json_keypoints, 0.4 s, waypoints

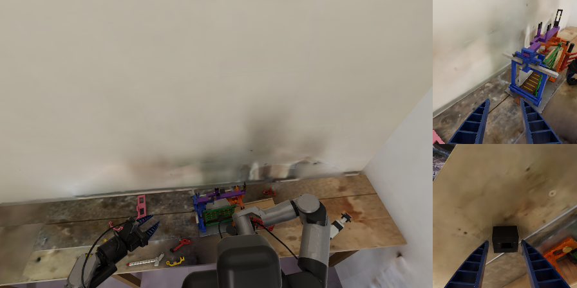R 307 -118 27, 16 -14 -98, 70 72 1, 44. L 329 301 270, 67 -67 -32, -71 -71 0, 40. Camera -65 41 1203, 65 -4 -76, -9 -100 -3
{"right": {"points": [287.6, -100.7, 144.5, 284.8, -140.4, 26.9, 329.3, -94.8, 27.7]}, "left": {"points": [249.2, 381.0, 308.4, 308.2, 279.4, 269.6, 350.7, 321.8, 269.9]}}

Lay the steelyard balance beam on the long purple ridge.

{"right": {"points": [284.0, -97.3, 169.3, 281.7, -137.1, 51.6, 326.4, -91.0, 52.7]}, "left": {"points": [249.1, 380.9, 308.5, 308.3, 279.5, 269.7, 350.5, 321.5, 270.0]}}
